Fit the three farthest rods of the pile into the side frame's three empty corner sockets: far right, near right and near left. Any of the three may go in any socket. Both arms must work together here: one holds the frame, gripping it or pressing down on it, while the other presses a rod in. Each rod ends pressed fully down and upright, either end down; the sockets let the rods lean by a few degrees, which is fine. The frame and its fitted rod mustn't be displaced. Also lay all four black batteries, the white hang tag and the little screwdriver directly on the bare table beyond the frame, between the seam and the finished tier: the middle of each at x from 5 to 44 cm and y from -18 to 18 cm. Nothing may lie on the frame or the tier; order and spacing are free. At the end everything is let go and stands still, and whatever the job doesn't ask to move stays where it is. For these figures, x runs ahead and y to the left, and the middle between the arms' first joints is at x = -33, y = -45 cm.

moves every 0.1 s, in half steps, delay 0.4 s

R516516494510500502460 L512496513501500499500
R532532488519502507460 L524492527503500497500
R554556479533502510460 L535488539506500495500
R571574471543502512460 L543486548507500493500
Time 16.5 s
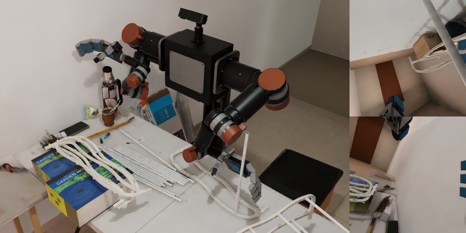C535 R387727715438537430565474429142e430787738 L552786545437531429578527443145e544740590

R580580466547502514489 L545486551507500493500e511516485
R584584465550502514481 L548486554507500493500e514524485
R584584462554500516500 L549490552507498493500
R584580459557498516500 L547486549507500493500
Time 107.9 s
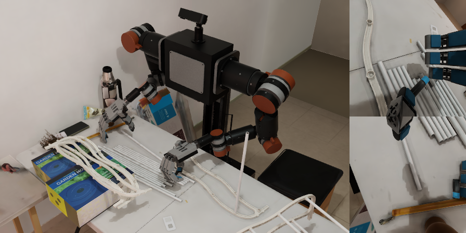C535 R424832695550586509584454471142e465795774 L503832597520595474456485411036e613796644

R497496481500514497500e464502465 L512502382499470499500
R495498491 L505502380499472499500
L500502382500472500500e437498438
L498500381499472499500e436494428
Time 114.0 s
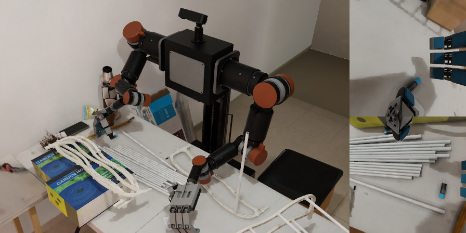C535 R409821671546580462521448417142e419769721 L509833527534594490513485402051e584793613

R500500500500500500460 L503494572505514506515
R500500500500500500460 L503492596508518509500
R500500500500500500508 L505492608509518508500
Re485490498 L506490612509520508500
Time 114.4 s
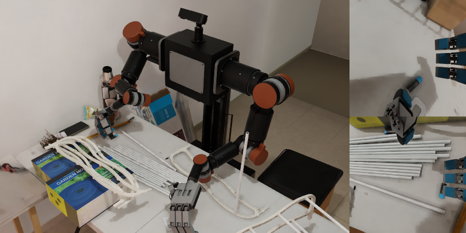C535 R409821671546580462521448417073e419769721 L509832534531594490509486401088e588795618

Re482488498 L503490615509520508500e561506545
L501492615509518508500e559502536
L496492613509518508500
L496494613508518506500
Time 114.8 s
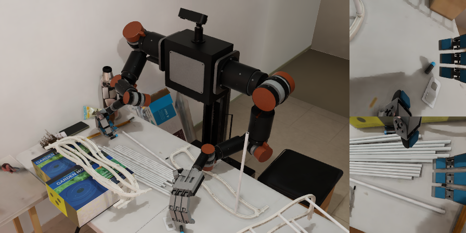C535 R409821671546580461521448417055e419769721 L510829554525596491496492400089e597798628

L492496614508518506500
L489498614508518506500
Re482486498 L488500613508516506500e527494516
Re482484498 L488500613508516503500e520494514
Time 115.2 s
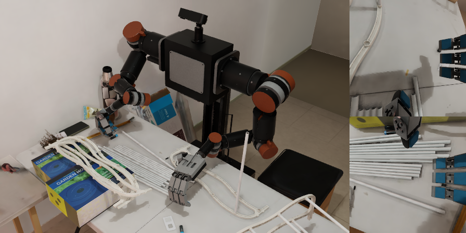C535 R409821671546580462521448417055e417768721 L509827579518598494482498402090e608798637

L485502612505514503500
L484506614505512503500
L484508614504512502500
L482508612505510503500
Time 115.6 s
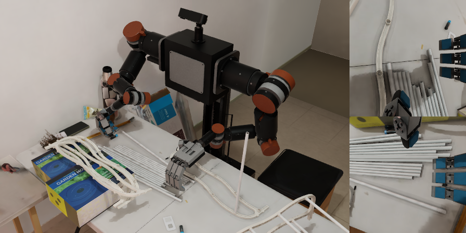C535 R409820671546580462521448417054e416766720 L506827607513599499469503405090e614796644

L484512611504510502500e486494518
Re485486498 L482514609504508502500e481492517
Re485486498 L481510611503508503500
L481510611501508501500
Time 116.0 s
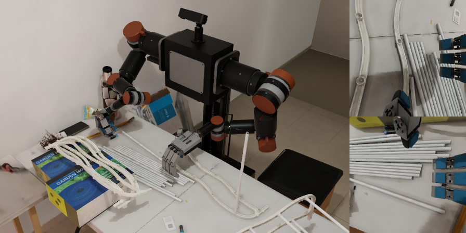C535 R409821671546580462521448417054e415766720 L502828630511599501462506408090e614794649

L483512604504508502500
L485510597504508502500
L489508572
L492504548501504501500
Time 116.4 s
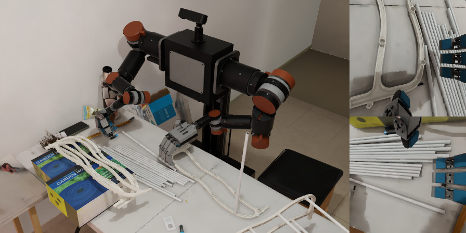C535 R409821671546580462521448417054e414764720 L498831657509600504455507411091e609791655

Re487488498 L496502525
Re490490498 L500500506
hold
hold
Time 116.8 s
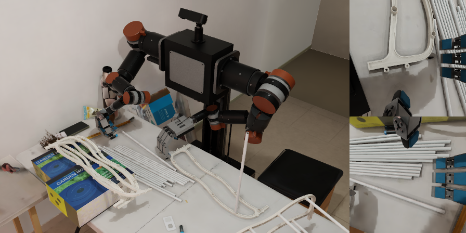C535 R409821671546580462521448417054e414764720 L496833671508600505452508413091e605789659

hold
hold
hold
hold
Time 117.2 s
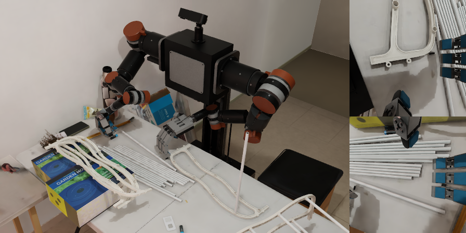C535 R409821671546580462521448417054e413763719 L496833671508600505452508413091e605789660

hold
R504502496497498500500e500504503
R515506487495492497500e504508504
R531512475492482491500e508516506
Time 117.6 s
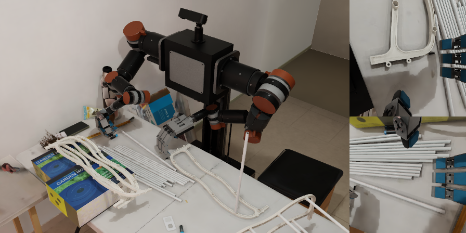C535 R409821671546580462521448417054e413763719 L496833671508600505452508413091e605789660

R547516463488474489500e512522511
R559516455484468488500e516526512
R571512450481460488500e520532517
R581504446478456487500e524534518
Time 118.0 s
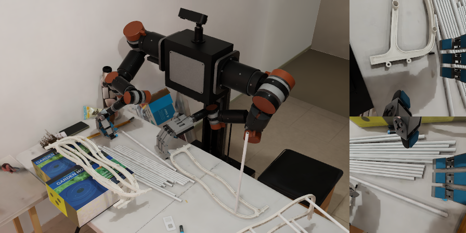C535 R414822666553576463527443423054e414766721 L496833671508600505452508413091e605789660

R587494444475452490500e526534520
R588484448473450494500e528536523
R588472454472450496500e531536526
R584462459470452500500e531534526
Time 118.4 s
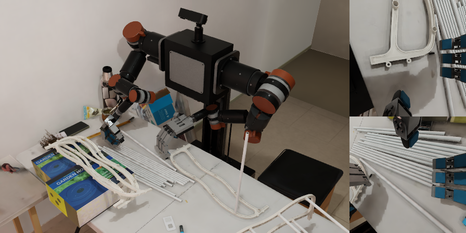C535 R430824654571565472544429445054e419773724 L496833671508600505452508413091e605789660

R577454466470454505500e531532526
R567448473471456510500e533528525
R555446478472464511500e530526524
R543448483474470513500e528522523
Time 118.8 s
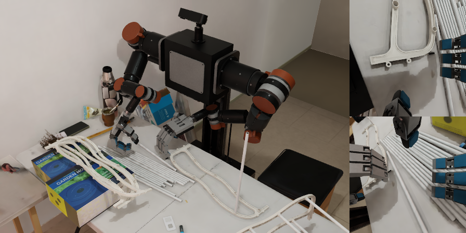C535 R447818645579560486557421479054e424779729 L496833671508600505452508413091e605789660

R533452489477474513500e524518521
R524460494482482510500e519514518
R516472497487488509500e515510511
R509484498491494505500e507506507
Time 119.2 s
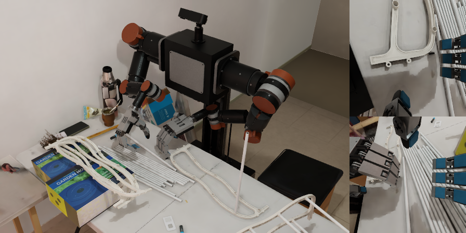C535 R460804639574567497567428518055e431785734 L496833671508600505452508413091e605789660

R503496500e503502503
hold
hold
hold
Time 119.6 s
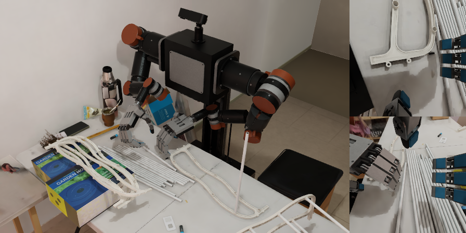C535 R463799638570571496569434530055e434787737 L496833671508600505452508413091e605789660

hold
R496502501e500502503
R486508505498498504500e502508514
R472516511498496510500e507518532
R458526519498496515500e513526547
R445536528497496521500e518530565
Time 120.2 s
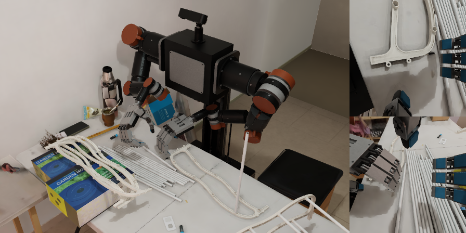C535 R463799638570572496569434530055e435789740 L496833671508600505452508413091e605789660

R432548542500496530500e521532578
R425558557504496537500e525528588
R418564573509494543500e530524597
R416566586514492549500e534516604
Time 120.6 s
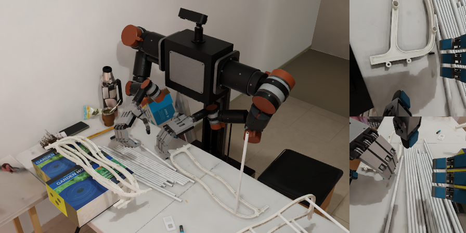C535 R454804642560580497576444534055e437793749 L496833671508600505452508413091e605789660

R419566599518490553500e534508607
R425562608524486557500e534500607
R434556612529484557500e534490604
R446548610530482554500e531484595
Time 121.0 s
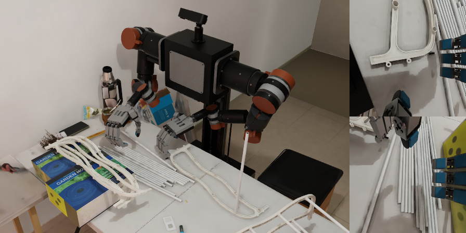C535 R436817657528596505589472537055e443797769 L496833671508600505452508413091e605789660

R457538602530480548500e528478588
R468528590530480543500e523476574
R478520571524482535500e518478559
R487516552517486525500e515482543
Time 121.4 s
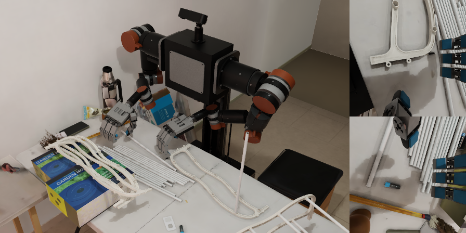C535 R421828681481595525588505547055e450796790 L496833671508600505452508413091e605789660

R493510531512492513500e507490523
R499504511504498504500e501496507
hold
hold
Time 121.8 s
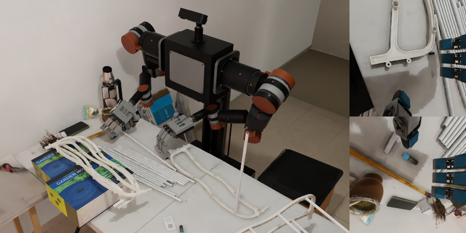C535 R415833697451579537577519561055e454792803 L496833671508600505452508413091e605789660

hold
hold
R483512505 L499514499
R467522508 L499528499
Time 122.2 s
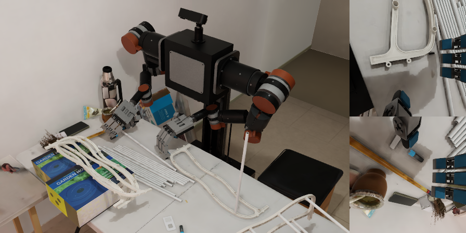C535 R415833698449577538576519562055e453791806 L496833671508600505452508413091e604789659

R463528509 L500528497
R465534509 L500524497
R480528505 L501516499
R493522501 L500510500
R499516499 L500506500
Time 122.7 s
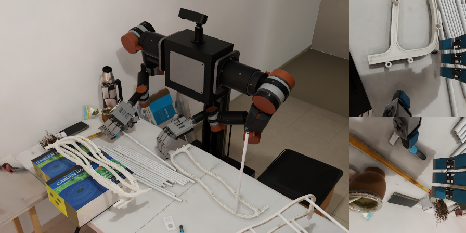C535 R409839700450578538576519562055e449791807 L496838671508600505452509413091e603789658

R500510500
R500504500
hold
hold
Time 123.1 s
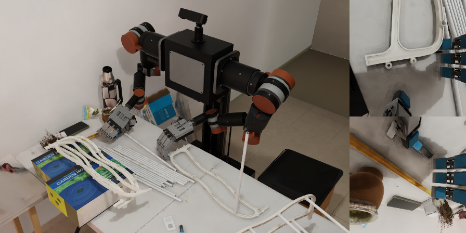C535 R408843700449578538576519562055e445791807 L496840671508600505452508413091e603790657

hold
L500502500
L500504500
hold
L499504499
hold
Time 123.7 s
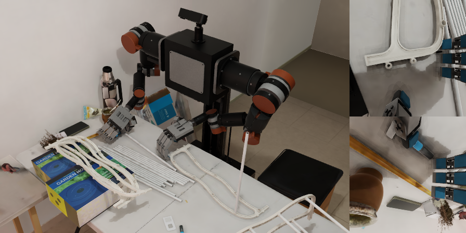C535 R407844700449577538576519562055e444791807 L496840671508600505452508413091e602790657

hold
hold
hold
L501502501
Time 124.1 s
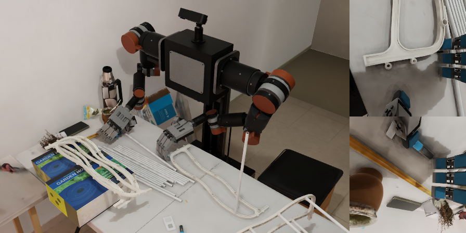C535 R407844700449577538576519562055e444791807 L496841671508600505452508413091e602790657

hold
hold
hold
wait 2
R500500500500500500480 L500500500
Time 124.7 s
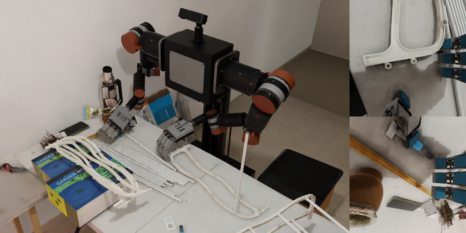C535 R407844700449577538576519562055e444791807 L496841671508600505452508413091e602790657

R500500500500500500480 L501496499500502497500
L504496499500506497500
L507498499501508499500
L509498498503510497500
L507498499503510497500
L507498499500508497500
L507496499500508497500
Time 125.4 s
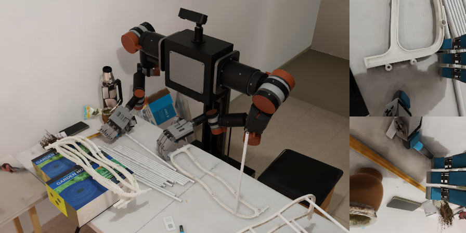C535 R407844700449577538576519562036e444791807 L497840671511599505447510416091e605791656

L507496499503508497500
L509498498502508496500
L509498498502510496500
L507496499503508495500
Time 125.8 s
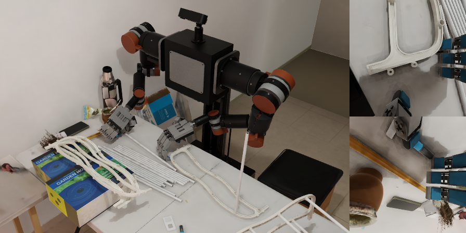C535 R407844700449577538576519562036e444791807 L498840671513599505442512419091e608792654

L507496499502508496500
L507498499503508497500
L507498496502508496500
L507496496502508496500
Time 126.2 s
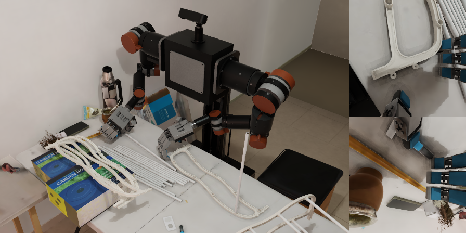C535 R407844700449577538576519562036e444791807 L500839670517598505438515423091e611792653

L509498498502508496500
L509498498502508496500
L506496497502508496500
L506498497502508496500
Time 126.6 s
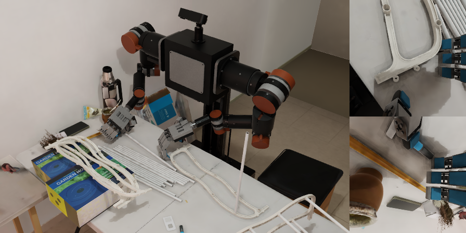C535 R407844700449577538576519562036e444791807 L502838669521598505432518429090e614792653

L506498497503510497500e505504493
L506498497503510497500e505506488
L504496496501510499500
L506496497501510499500
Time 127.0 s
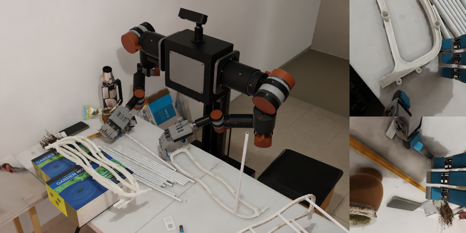C535 R407844700449577538576519562036e444791807 L503838669524597504429520433090e615792654

L506498497500510497500
L504498496500510497500
L504496496503510497500e491514460
L504496496501512499500e489516448
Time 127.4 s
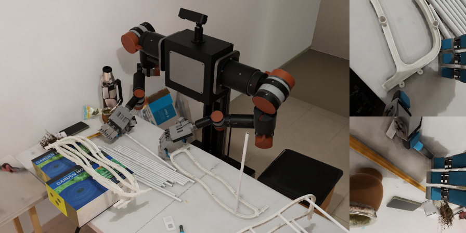C535 R407844700449577538576519562036e444791807 L504837668526596503424522439090e616793652

L502496496499510499500
L503498497500508497500
hold
hold
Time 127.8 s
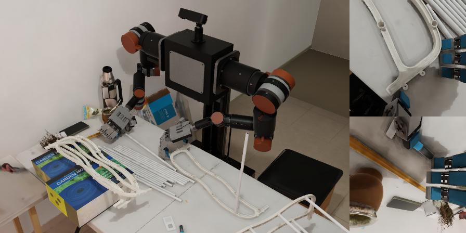C535 R407844700449577538576519562036e444791807 L506837667529596501419525447090e615795646

hold
hold
hold
hold
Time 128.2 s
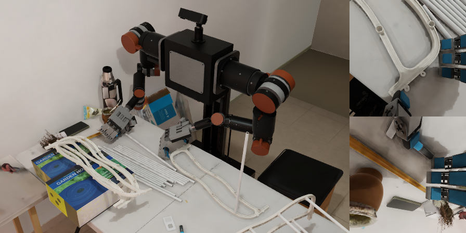C535 R407844700449577538576519562036e444791807 L506837666530596500418525449090e613796642

L497500500500496503500
L496502501500490503500
L497506505500490503500
L494504505501488504500
L496504504500488503500
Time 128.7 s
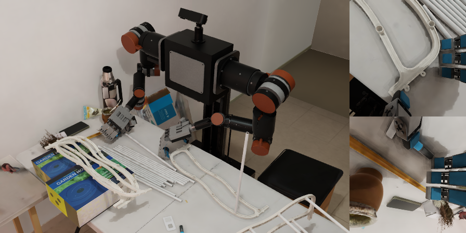C535 R407844700449577538576519562036e444791807 L505837666528596501419524447091e614795645

L495504507497488503500e502496511
L495504507497488503500e497500500
L491502505498490504500
L493504507498488504500
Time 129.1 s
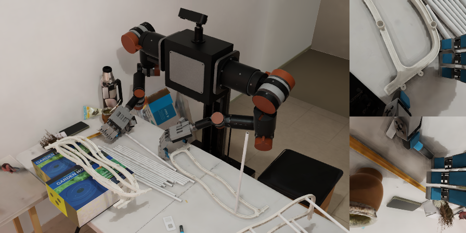C535 R407844700449577538576519562036e444791807 L504837667526597503423523441091e616793650

L493504507497488503500
L493504507498490504500
L491502508498488504500
L491502508497488503500
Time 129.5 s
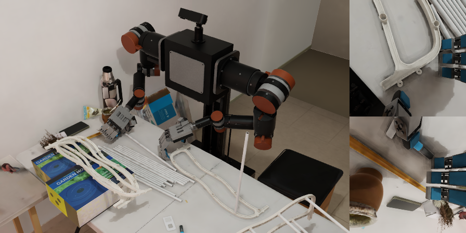C535 R407844700449577538576519562036e444791807 L503838668523597505429520432091e614793651

L492502509498490504500
L492504509498490504500
L492502509500490503500
L495500507
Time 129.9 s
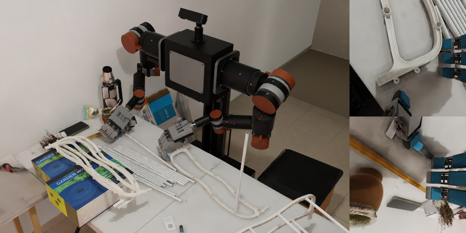C535 R407844700449577538576519562036e444791807 L501838669520598506436517425091e612793652

L500500506
L500500506
L500500506
hold
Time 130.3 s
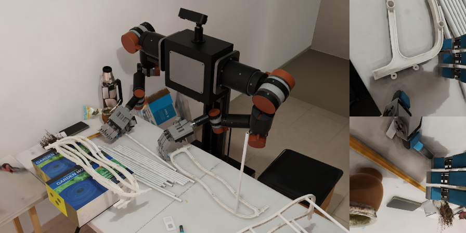C535 R407844700449577538576519562036e444791807 L500839670518598507440516421091e610792653

hold
hold
L499502501
L497504503
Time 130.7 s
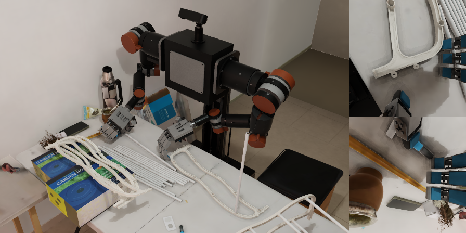C535 R407844700449577538576519562036e444791807 L500839670518598507440516422091e610792654

L495502507
L492500509500502500500
L492498509
L492500509501502499500
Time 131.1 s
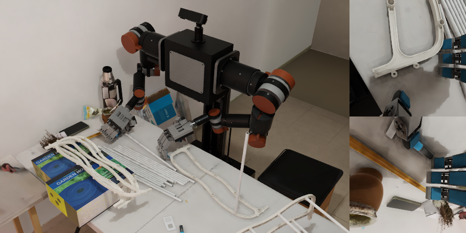C535 R407844700449577538576519562036e444791807 L499839671518598507440516422091e609792654

L492500509
L492500509
L497500505
hold
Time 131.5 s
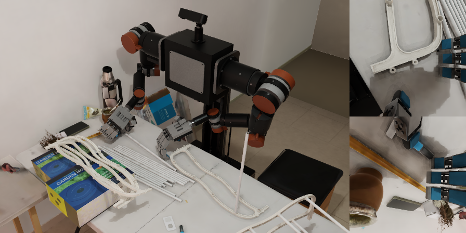C535 R407844700449577538576519562036e444791807 L498839673518598507439517423091e608791655

hold
hold
L501498504500506497500
L504498507500510494500
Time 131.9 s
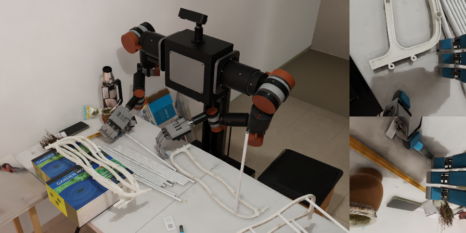C535 R407844700449577538576519562036e444791807 L497839674519598507438517423091e607791656

L507498507503510495500
L507498507502510496500
L508498509500510497500
L508498509503512497500
L509498508503512497500
L512498508500512497500
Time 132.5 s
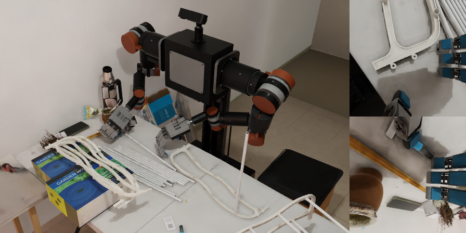C535 R407844700449577538576519562036e444791807 L498838676523597505433520429091e609791657

L511498509500512497500
L511498509503510497500e506504492
L511498509501510499500e505506488
L511498509501512499500
